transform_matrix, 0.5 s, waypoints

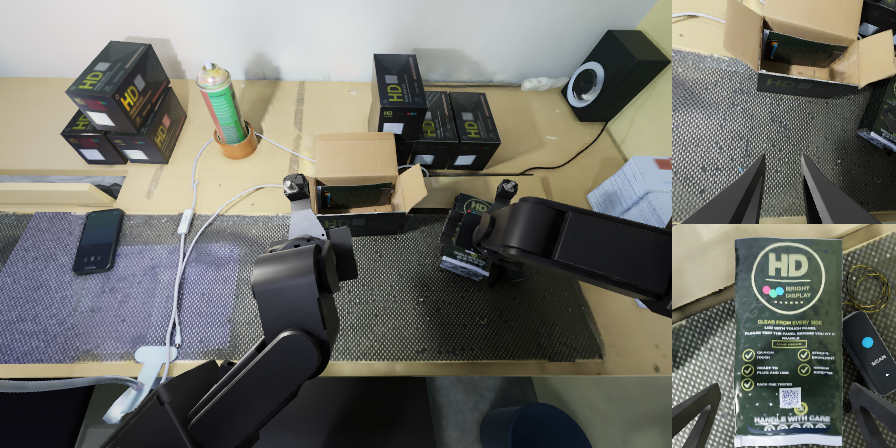R 473 -271 82, 38 -18 -91, -41 -91 0, 99. L 408 28 208, 56 -18 -81, 7 -96 26, 28. Base. Camera 218 26 624, 48 -3 -88, -3 -100 2
right matrix: 0.828 -0.412 0.380 0.473 -0.373 -0.911 -0.176 -0.271 0.419 0.004 -0.908 0.082; gripper: 0.099
left matrix: 0.823 0.066 0.564 0.408 0.199 -0.964 -0.178 0.028 0.531 0.259 -0.807 0.208; gripper: 0.028
base: 0.000 0.000 0.000

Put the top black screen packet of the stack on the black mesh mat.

right matrix: 0.825 -0.419 0.379 0.476 -0.379 -0.908 -0.178 -0.273 0.419 0.003 -0.908 0.075; gripper: 0.100
left matrix: 0.825 0.066 0.562 0.408 0.198 -0.964 -0.178 0.028 0.530 0.258 -0.808 0.208; gripper: 0.030
